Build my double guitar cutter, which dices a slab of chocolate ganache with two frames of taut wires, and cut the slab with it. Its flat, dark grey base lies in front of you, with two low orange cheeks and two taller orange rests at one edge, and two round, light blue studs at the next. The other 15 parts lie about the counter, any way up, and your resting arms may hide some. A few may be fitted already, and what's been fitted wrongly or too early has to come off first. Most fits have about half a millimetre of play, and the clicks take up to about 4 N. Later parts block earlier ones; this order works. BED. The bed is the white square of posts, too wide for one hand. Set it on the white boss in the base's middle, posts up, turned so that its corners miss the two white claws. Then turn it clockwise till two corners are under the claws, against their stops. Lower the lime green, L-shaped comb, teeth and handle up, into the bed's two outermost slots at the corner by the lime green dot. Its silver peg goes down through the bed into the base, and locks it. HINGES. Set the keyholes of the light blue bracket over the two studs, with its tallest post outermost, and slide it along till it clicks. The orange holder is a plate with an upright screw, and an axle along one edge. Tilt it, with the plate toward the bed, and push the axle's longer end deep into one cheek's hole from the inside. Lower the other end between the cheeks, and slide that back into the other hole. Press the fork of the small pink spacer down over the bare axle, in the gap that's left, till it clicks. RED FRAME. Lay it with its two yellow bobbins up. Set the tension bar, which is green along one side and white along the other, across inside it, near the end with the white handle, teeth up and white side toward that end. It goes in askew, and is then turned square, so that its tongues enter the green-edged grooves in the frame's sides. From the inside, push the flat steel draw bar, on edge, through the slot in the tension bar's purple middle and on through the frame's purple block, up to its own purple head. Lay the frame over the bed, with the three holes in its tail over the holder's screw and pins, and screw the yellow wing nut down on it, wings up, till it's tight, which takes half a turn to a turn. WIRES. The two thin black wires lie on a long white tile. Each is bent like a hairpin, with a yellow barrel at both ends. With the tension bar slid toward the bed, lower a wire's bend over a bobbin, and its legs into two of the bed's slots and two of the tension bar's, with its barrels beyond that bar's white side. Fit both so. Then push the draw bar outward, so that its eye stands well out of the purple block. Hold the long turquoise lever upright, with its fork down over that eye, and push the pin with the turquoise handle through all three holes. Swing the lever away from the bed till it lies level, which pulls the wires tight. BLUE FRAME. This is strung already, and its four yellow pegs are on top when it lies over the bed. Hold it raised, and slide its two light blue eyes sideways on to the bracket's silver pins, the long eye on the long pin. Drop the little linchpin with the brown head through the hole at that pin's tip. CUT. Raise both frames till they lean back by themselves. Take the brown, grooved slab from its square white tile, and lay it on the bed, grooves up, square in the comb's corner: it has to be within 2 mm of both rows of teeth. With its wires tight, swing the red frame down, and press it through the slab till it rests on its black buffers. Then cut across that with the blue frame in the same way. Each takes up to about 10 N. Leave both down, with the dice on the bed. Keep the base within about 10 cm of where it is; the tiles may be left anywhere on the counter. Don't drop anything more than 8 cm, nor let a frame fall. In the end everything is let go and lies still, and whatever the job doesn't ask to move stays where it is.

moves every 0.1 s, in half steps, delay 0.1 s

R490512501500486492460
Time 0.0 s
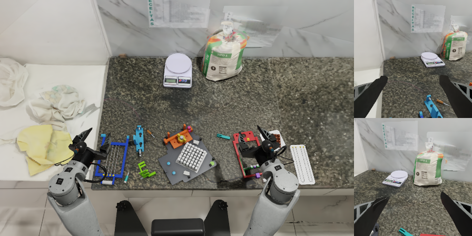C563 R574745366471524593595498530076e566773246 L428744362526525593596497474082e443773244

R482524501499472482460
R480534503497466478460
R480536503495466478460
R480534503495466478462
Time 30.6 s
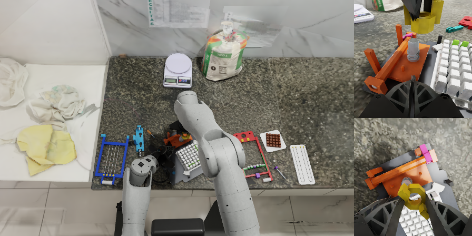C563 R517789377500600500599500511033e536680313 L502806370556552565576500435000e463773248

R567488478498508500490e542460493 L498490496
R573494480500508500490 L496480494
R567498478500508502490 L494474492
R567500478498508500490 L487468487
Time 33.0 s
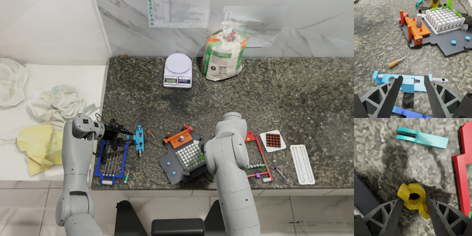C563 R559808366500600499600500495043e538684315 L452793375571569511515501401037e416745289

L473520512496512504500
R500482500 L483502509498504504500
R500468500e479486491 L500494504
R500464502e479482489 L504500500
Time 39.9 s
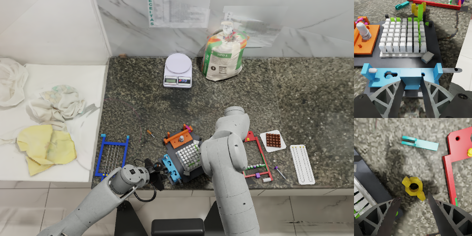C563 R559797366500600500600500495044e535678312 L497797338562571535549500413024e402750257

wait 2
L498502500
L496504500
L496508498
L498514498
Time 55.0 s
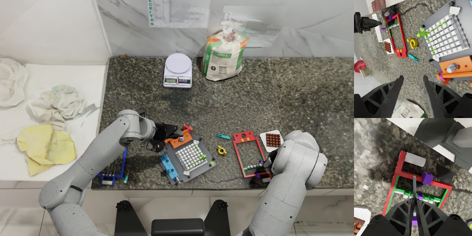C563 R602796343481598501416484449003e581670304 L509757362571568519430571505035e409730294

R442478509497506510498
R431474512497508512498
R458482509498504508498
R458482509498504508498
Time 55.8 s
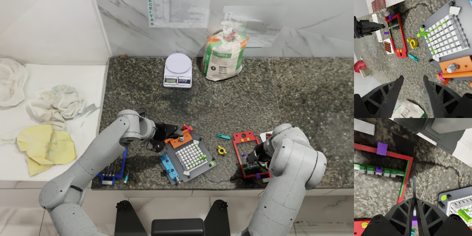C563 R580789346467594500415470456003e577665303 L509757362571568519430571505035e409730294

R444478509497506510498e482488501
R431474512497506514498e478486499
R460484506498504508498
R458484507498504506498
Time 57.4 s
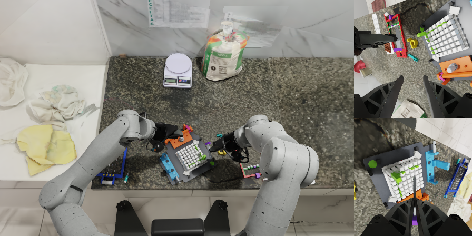C563 R536773353440580503423443473003e569659302 L509757362571568519430571505035e409730294

R444480509497506510498
R436478510497506510498
R458484507498504506498
R468488504498502506498
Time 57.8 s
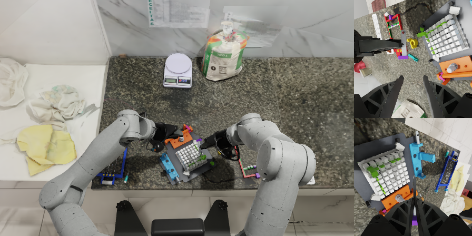C563 R526770355435576504425438477003e568659302 L509757362571568519430571505035e409730294

R468486506498502506498
R468488506498502506498
R474490506500502504498
R480494503500502502498
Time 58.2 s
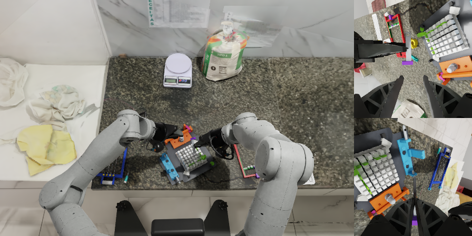C563 R520768356432573505428434479003e567659302 L509757362571568519430571505035e409730294

R484494501498502502498
R488494503
R490494503500502502498
R490494505
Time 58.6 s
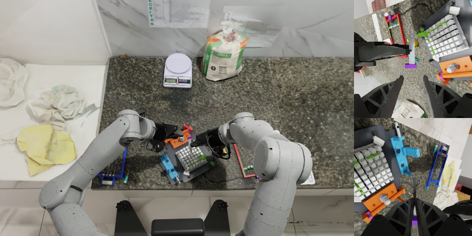C563 R517767356431572505429432480003e566659302 L509757362571568519430571505035e409730294

R490496503
R490496503500500502498
R494496502
hold
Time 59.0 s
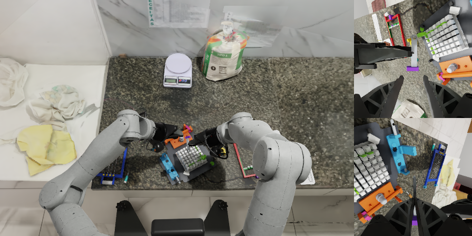C563 R515766356430571505430432481003e566659302 L509757362571568519430571505035e409730294

R502496502
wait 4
L520520507500500502500
L541540512502502502500
L546540505
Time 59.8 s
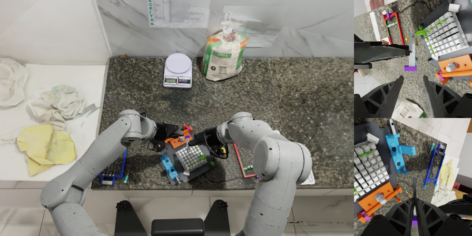C563 R515766357430571505430432481003e566659302 L512761364570569520429570506035e411731295

L536530502
L520514503498500500476
L512504499498500500476
L504500500500500500486
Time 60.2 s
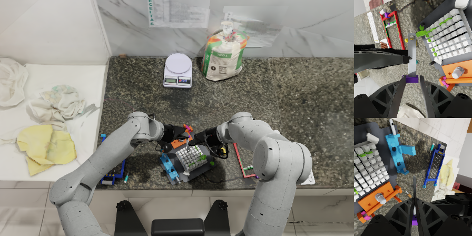C563 R515766356430571505430432481003e566659302 L516765364570569519429571506023e415734297

L502500500502500500489
L502500500500500500489
L502500500500502500489
hold
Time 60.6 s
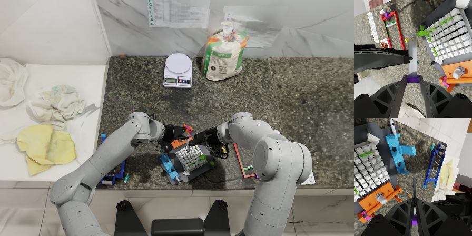C563 R515766356430571505430432481003e566659302 L516765364570569519429571506022e415734297

hold
R500500500500500500518
R500500500500500500518
R498500500500500500513
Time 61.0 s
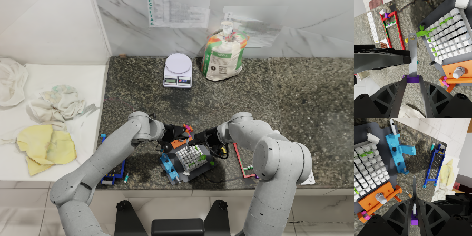C563 R515766357430571505430432481018e566659302 L516765364570569519429570506022e416734297

hold
hold
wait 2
R522482499498502500500
R544462497
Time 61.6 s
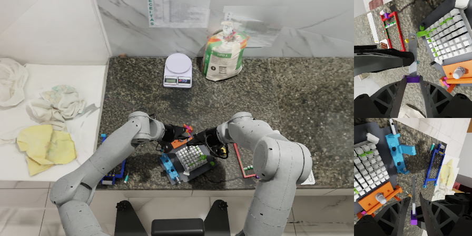C563 R518763356430571505430431481020e567657301 L516765364570569519429570506023e416734297

R550458499500504500500
R544480497494520500540
R544500493486532501540
R544514491484536499540
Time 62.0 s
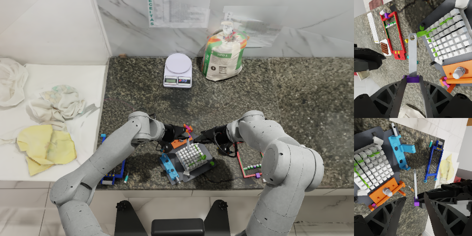C563 R525760356430571511428431493052e570654297 L516765364570569519429570506023e416734297

R538516494484536501528
R535518490484534501516
R536520492484534501506
R536520492484536501500
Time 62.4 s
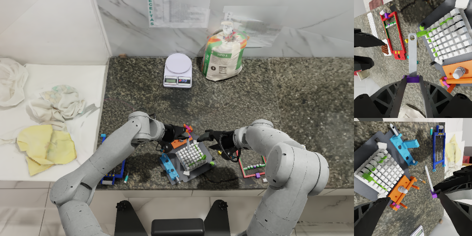C563 R532763356434572521431430519080e570652295 L516765364570569519429570506023e416734297

R536520492484536499500
R533520490484534499500
R533520490484534501500
R535520490484534501500
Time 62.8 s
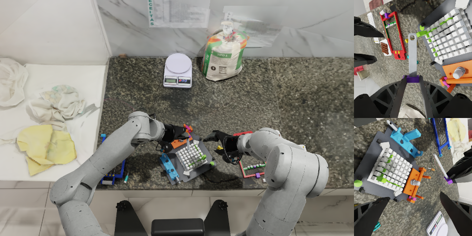C563 R539766355440574529439433543080e569651294 L516765364570569519429570506023e416734297

R536520492484534501500
R534520492484536501500
R533520490484536501500
R533520490484534499500 Le494490502
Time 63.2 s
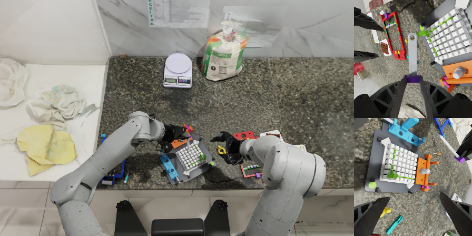C563 R546770355447577536454439565080e567650294 L516765364570569519429570506023e415734297

R534520492484534499500 Le494490502
R534518492484534501500 L494504502
R533520490484534501500 L496502500
R533520490484536501500
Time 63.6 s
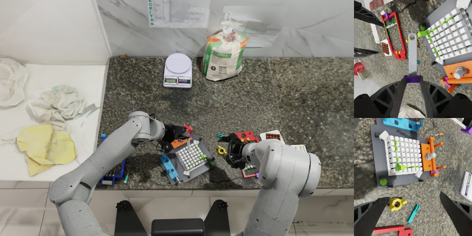C563 R552773354457581540473446580080e565650294 L516764364570569519429571507023e415733297

R533522490484536501500
R535522490484534501500
R535520490484534499500
R536520492486534499500
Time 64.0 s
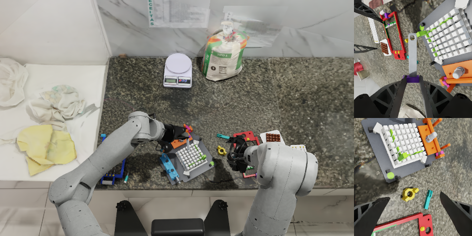C563 R559777353467585540496456590080e564650295 L516765364570569519429570506023e415733297

R532520492486534501500
R534520492484536501500
R532518492484534501500
R530518496486534501500
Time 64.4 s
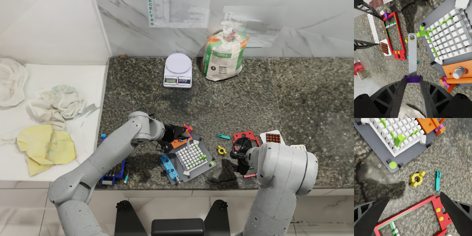C563 R567781351478590538523467592080e565651295 L516765364570569519429570506023e415733297

R530518496486534501500
R530518494486534503500
R532518496486534503500
R532518496486534501500
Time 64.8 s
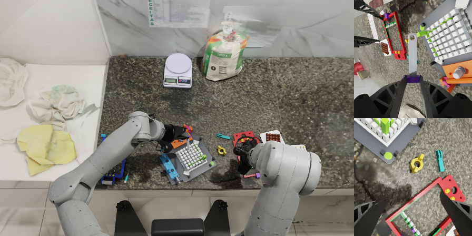C563 R574785350486593533546477585080e568652296 L516765364570569519429570506023e415733297

R530518496486534501500
R530518496486534501500
R532518496486536501500
R532518496484536501500
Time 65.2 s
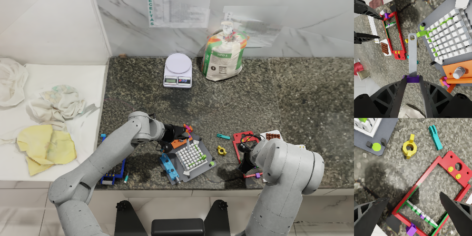C563 R580789349494597525567486572080e570655297 L516765364570569519429570506023e415733297

R532520496484534503500
R530518498486534501500
R532518496486534501500e503520516
R530518496486534501500
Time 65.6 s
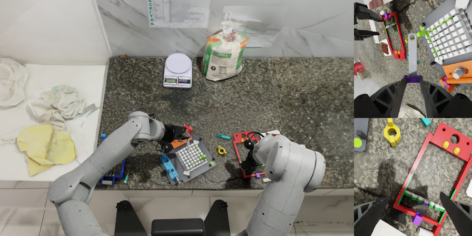C563 R586792348497599516584494554080e573659300 L516765364570569519429570506023e415733297

R538520494486536499500
R534518496488532501500
R526516496488526501500
R522512497490522501500 Le496490502
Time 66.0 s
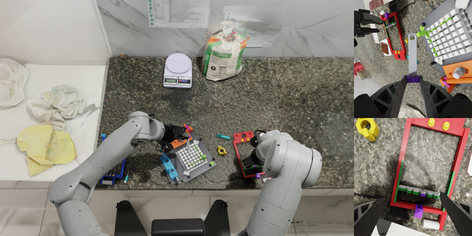C563 R591795347500600508593497537080e573662302 L516765364570569519429570506023e415732297

R514508499496512500500 Le496490502
R512506499496510500500
R512506497494512500500
R514506497496512500500
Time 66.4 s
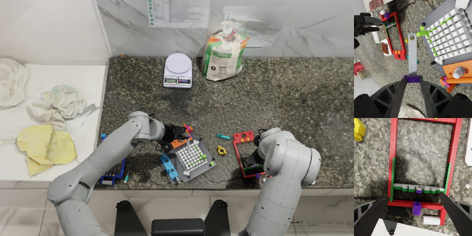C563 R594796347500600504596499528080e574664304 L516764364570569519429570506023e414731297

R512508497496512500500
R514508497494512500500
R514508497494510500500
R510504497498506500500
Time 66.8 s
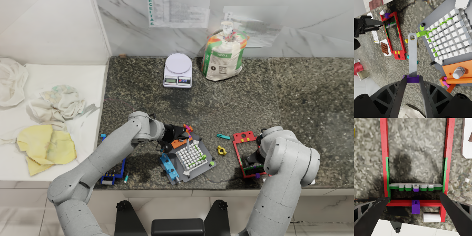C563 R595797347499600501598501521080e575666305 L516765364570569519429570507023e414731298

R506502498
R504500498
hold
R504502498
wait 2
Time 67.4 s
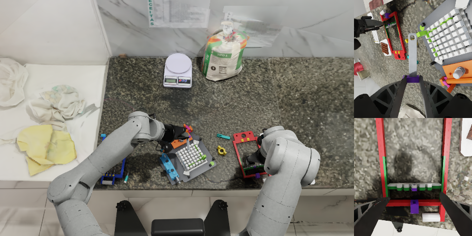C563 R596798347499600501598500520080e576667305 L516765364570569519429570506023e414731298

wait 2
R500522500
R500540500498500498500
R498542502
R496524504
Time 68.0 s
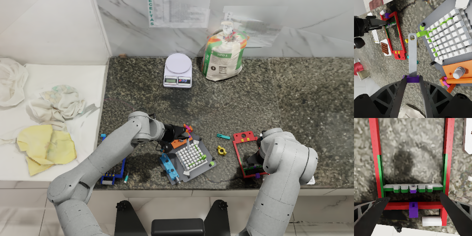C563 R596804346500600500598500519080e576671307 L516765364570569519429570506023e414731298

R498520504
R498520504
R498520502
R496514504
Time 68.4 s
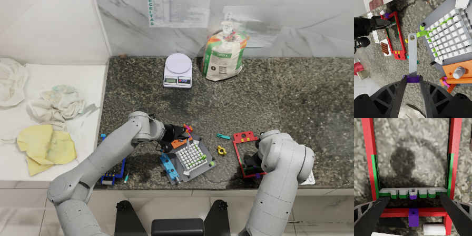C563 R597807346500600500598500519080e576674308 L516765364570569519429570506023e414731298

R496506504500498500481
R498500504500498500481
R498500504502500500489
R496500504502500500494
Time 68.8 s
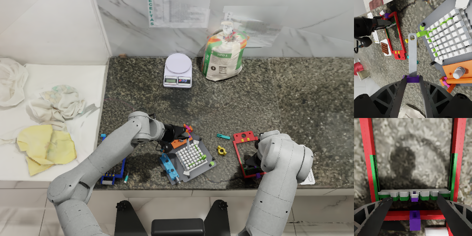C563 R597808347501600500598499520067e576675309 L516765364570569519429570506023e414731298

R496500502500500500494
R496500502500500500494
R498500500500500500504
hold
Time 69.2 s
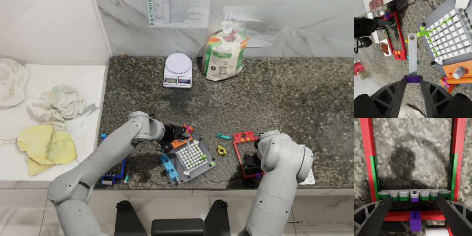C563 R596808347501600500598499520067e576675309 L516765364570569519429570506023e414731298

R500500500500510500500
R500500500500522500500
R500500500500526500500
R500500502500526500500
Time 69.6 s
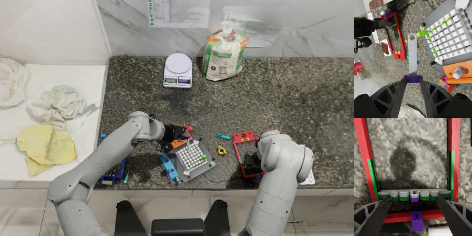C563 R596808347501600500600499507067e576675309 L516765364570569519429570506023e414731298

R500500502500526500500
R502500500500524500500
R502500500500524500500
R502500502500526500500
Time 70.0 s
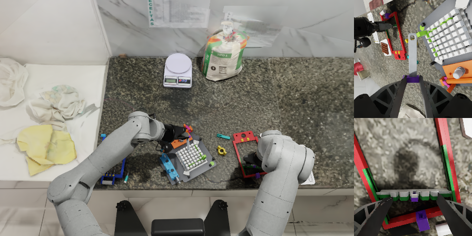C563 R596808347500600500599500489067e578675308 L516765364570569519429570506023e414731298

R500500504500528500500e525502490
R500500506500530500500e533504486
R499500510500530500500
R497498510500530500500
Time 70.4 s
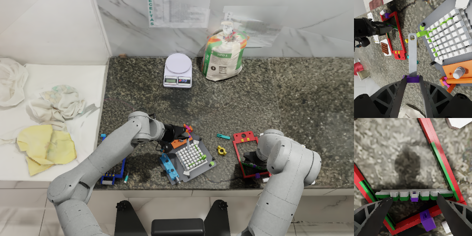C563 R596808348501600500595499467067e584676306 L516765364570569519429570506023e414731298

R499500510500530500500e574518465
R499500510500530502500e619540439
R494500508502518504500
R490500507502506504500
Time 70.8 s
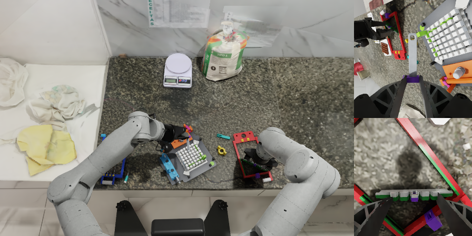C563 R596808349501600499587499451067e594680301 L516765364570569519429570506023e414731298

R496500502
hold
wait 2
R502470500502498498500
R502440500506494496500
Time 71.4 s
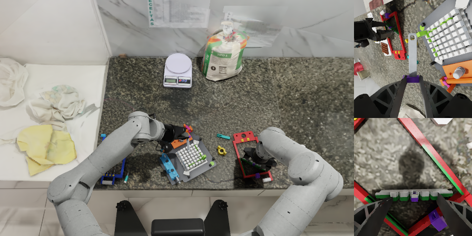C563 R596807350501600499587499451067e598679297 L516765364570569519429570506023e414731298

R504424504513486491500e537456442
R506424502519478487500e544460429
R494448502516484493500
R496446502515484491500
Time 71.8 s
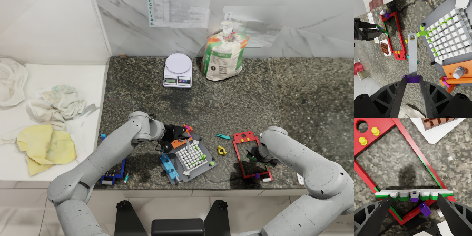C563 R596793351507599511592497461067e603672288 L516765364570569519429570506023e414731298

R506436498517478485500
R500452498513484491500e519480453
R502452498513484491500e521484451
R504438500519478487500
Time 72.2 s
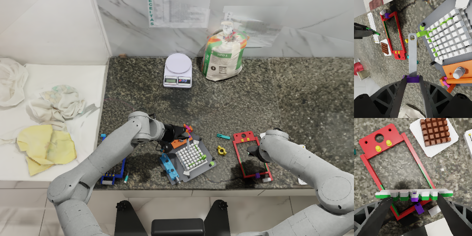C563 R598783350514596522596492473067e605666278 L516765364570569519429570506023e414731298

R500450502515484491500
R498458498513484491500
R500448500519476487500
R492448498523472487500
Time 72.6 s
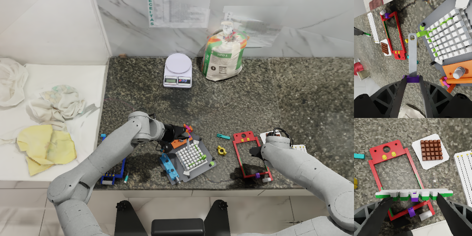C563 R598771351518591537598486487067e608663269 L516765364570569519429570506023e414731298

R488458497523472487500
R480474495521470489500
R476484495521470491500
R472494494521470491500e497490478
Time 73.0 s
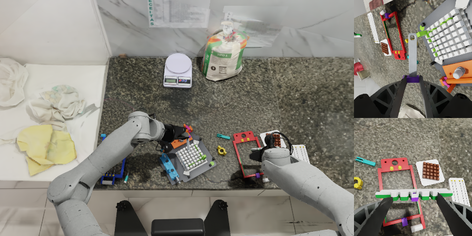C563 R595765352516581556597477505067e609660260 L516765364570569519429570506023e414731298

R470500494519470491500e495490486
R471504492519468491500
R472504494519470491500
R471504492519470491500
